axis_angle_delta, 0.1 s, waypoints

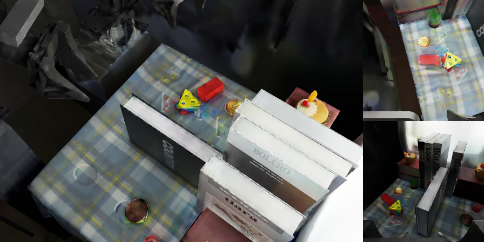R 259 -60 174, 87 38 -32, 40 -92 -1, 46. L 278 221 146, 53 -15 -83, -26 -97 0, 73. Camera 616 -253 678, -30 41 -86, 81 59 0

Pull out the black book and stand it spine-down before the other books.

right position: -0.9 -4.1 2.5; rotation: -0.52 0.69 -0.50 2.8; gripper: 7.4
left position: 0.0 0.0 0.0; rotation: 0.73 0.26 0.64 0.4; gripper: 7.4
